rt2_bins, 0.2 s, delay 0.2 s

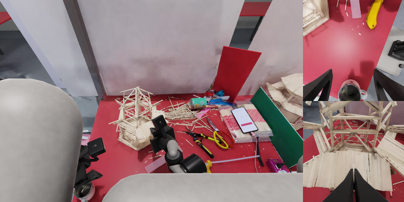R 420 58 171, 77 51 -38, 56 -83 2, 2. L 253 245 200, 22 -45 -86, -91 -42 -1, 57. Base. Camera 63 62 720, 70 0 -72, 0 -100 0

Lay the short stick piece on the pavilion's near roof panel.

0 131 131 127 129 128 128 255 128 128 128 128 128 128 92 128 128 128
